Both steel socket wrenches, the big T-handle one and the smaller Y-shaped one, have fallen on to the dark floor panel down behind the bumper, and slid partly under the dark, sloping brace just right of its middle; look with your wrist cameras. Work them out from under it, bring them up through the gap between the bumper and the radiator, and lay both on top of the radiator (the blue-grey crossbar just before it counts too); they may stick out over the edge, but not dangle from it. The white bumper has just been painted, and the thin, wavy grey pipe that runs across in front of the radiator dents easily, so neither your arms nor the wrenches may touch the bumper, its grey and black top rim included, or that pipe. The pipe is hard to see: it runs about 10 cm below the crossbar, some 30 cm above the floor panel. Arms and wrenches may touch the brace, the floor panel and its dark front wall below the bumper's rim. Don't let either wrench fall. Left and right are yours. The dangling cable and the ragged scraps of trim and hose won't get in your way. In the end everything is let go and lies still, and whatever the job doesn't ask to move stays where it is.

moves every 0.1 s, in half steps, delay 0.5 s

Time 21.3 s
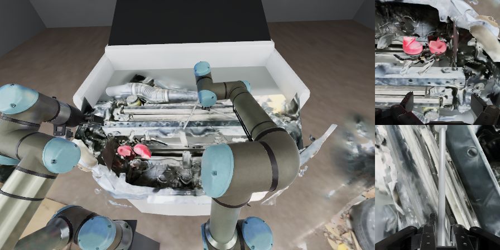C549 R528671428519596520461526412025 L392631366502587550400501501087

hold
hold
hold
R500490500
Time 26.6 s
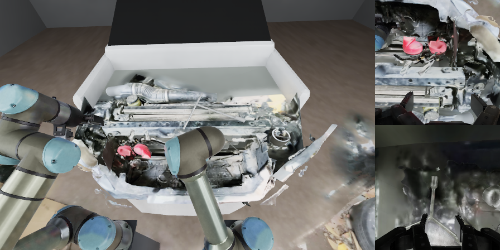C549 R481788367516598490401516501045 L392631366502587550400501501087

hold
R504518498496506504500
R511546491491516513500
R513558489488520517500
R509536491493512513500
R502510498498504504500
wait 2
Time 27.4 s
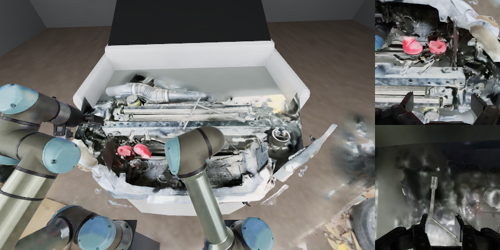C549 R481790367514598489401514503045 L392631366502587550400501501087

hold
hold
hold
hold
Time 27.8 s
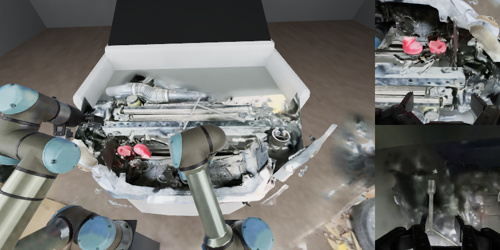C549 R483796365507598484401508509045 L392631366502587550400501501087

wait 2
R500512498
R501522494
R505530491498502498500
R509530491
R515528494498502496500
R520526496
R524522495
R528520495
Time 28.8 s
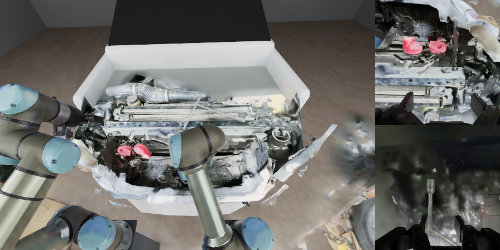C549 R483798365507599484401508510045 L392631366502587550400501501087

R520516496
R510514497
R502510496
R502508498
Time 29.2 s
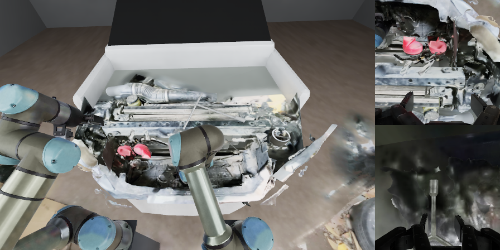C549 R485803364508598483401510511045 L392631366502587550400501501087

R502504498500500498460
R502504498500500498460
R502502498500500500460
R502502498500500500473
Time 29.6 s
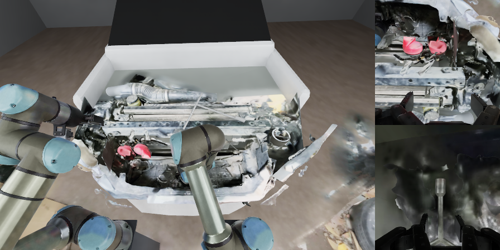C549 R488805364508598483401510511045 L392631366502587550400501501087

R502502498500500500488
R502502498500500498492
R500502498500500500492
R500502498500500500492
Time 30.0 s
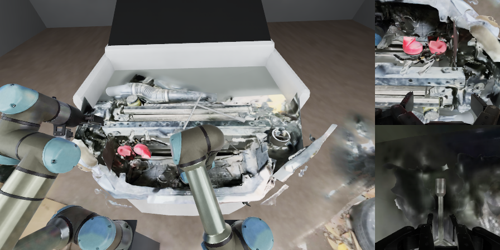C549 R488806364509598483401511511012 L392631366502587550400501501087

hold
hold
hold
hold
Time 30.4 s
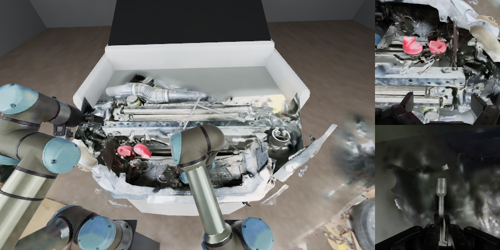C549 R488806364509598483401510511009 L392631366502587550400501501087

R500490498
R498480496
R490470497
R482470500
R478472500
R478474500
R476474503
R476474503502498500492
R478472504
R480472502
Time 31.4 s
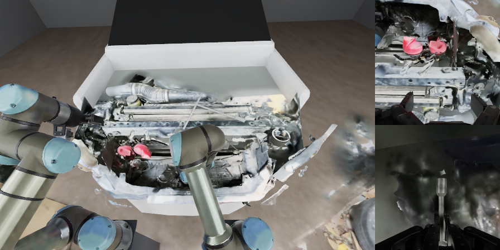C549 R486801363509598483401511511009 L392631366502587550400501501087

R480470504
R480470504
R480468504504500500492
R482470504
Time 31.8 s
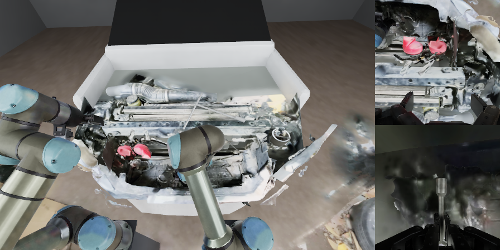C549 R482797363509598483401511510009 L392631366502587550400501501087

R482470504
R484470504
R482468504502498502492
R484466504
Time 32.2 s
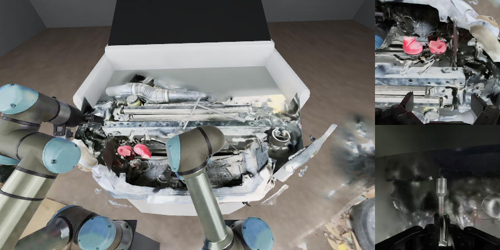C549 R479792363509598484401511510009 L392631366502587550400501501087

R486466503
R486468503502500500492
R490478503
R494490503
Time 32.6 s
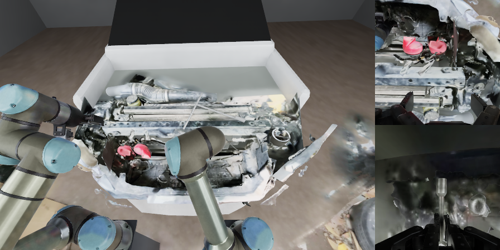C549 R476787363510598485401511510009 L392631366502587550400501501087

R498496502
hold
hold
hold
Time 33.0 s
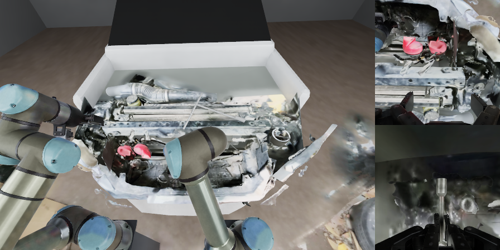C549 R474782363510599486401511509009 L392631366502587550400501501087

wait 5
R496486504502498500492
R487446511504498500492
R474390521508498499492
R466332522512500501492
R463290514516498500492
R468260497518498500492
R476248478520498500492
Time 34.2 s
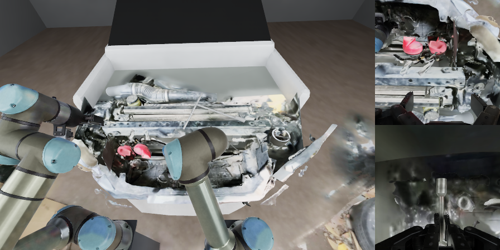C549 R473779364510599487401511509008 L392631366502587550400501501087

R490250459518500502492
R504268445518500502492
R514302440514500503492
R516348444512500501492
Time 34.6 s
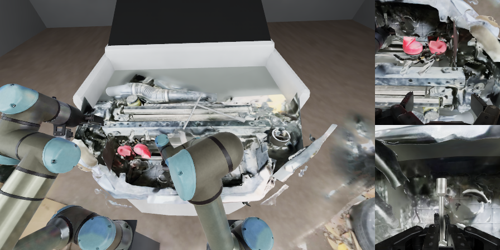C549 R467748367510599495401510509008 L392631366502587550400501501087

R514408462506500501492
R508460481
R504492496
hold
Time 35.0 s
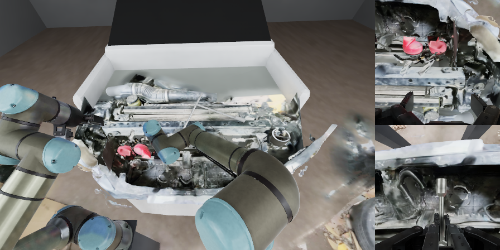C549 R466704360509599507401508509008 L392631366502587550400501501087

hold
hold
R495498513
R487484544498498498492
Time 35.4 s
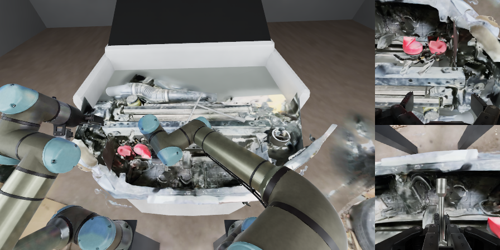C549 R468687353508599511401507510008 L392631366502587550400501501087

R473466587498496498492
R467454626496494496492
R466452650496494496492
R473456662494494497492
R480462657496494498492
R489470642496496498492
